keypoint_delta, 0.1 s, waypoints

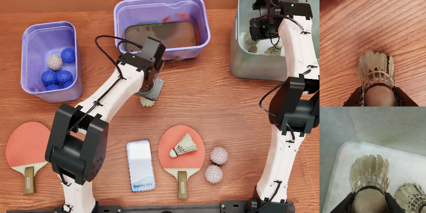R 332 780 558, 1 90 43, 99 -7 13, 24. L -40 821 359, 6 98 19, 93 2 -37, 27. Camera 893, 0 94 35, 100 0 0

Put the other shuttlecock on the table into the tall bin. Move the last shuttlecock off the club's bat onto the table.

R505520501499500496487504493 L507503510502498502514500502
